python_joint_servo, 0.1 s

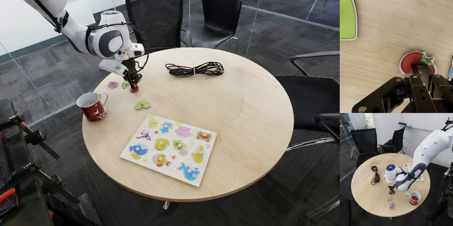R joints 16 72 2 -78 -5 151 5, 643 212 18, 0 -1 -100, -26 96 0, 13. Camera 341 -493 589, 39 56 -73, 75 -65 -9
arm.servo_j([0.285, 1.265, 0.032, -1.360, -0.092, 2.637, 0.090])
arm.gripper.move(0.013)

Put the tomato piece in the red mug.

arm.servo_j([0.286, 1.223, 0.033, -1.399, -0.092, 2.633, 0.091])
arm.gripper.move(0.000)
